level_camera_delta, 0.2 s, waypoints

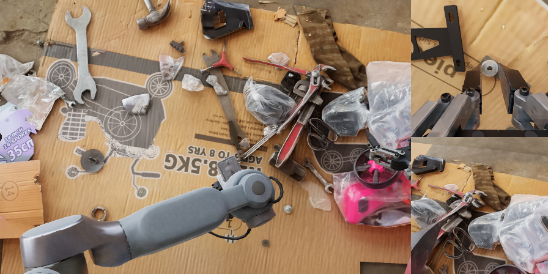R 381 968 269, -17 58 79, 98 2 20, 101. L 72 1198 119, -3 100 0, 90 3 44, 18. Camera 1218, 0 97 24, 100 0 0

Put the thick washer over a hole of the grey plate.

L499500500500500499513
